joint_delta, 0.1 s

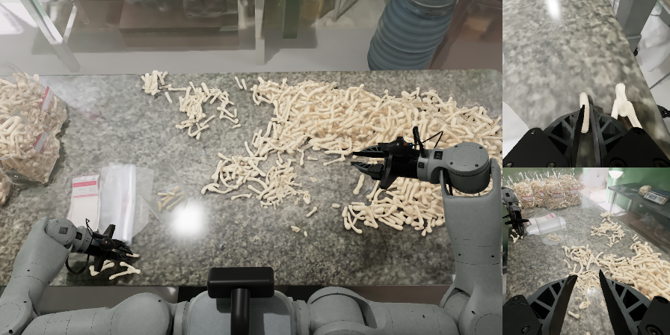R joints -124 -2 147 -95 55 34 78, 398 -294 371, 38 75 -54, 89 -45 0, 33. L joints 5 6 27 -88 -31 -32 -72, 226 389 22, -9 -61 -79, -99 15 0, 10. Camera -23 -37 1195, 44 2 -90, 0 -100 -2

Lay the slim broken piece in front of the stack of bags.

R500500500500500500500501 L503493505504501496508497
